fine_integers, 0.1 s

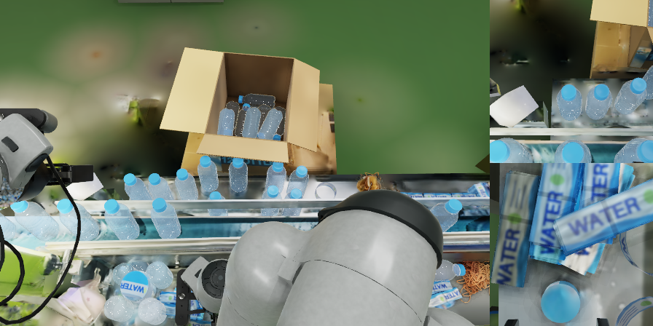R 175 46 78, 0 11 -99, 100 4 1, 51. L 349 296 507, 50 0 -87, -1 -100 0, 89. Camera 49 -30 1068, 49 -1 -87, -1 -100 0
17542,4644,7824,-21226,-22150,-1211,5145,34860,29633,50660,-30357,101,-8081,8902

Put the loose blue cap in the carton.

17342,4286,7222,-21602,-21798,-1065,5158,34859,29631,50659,-30357,102,-8081,8905
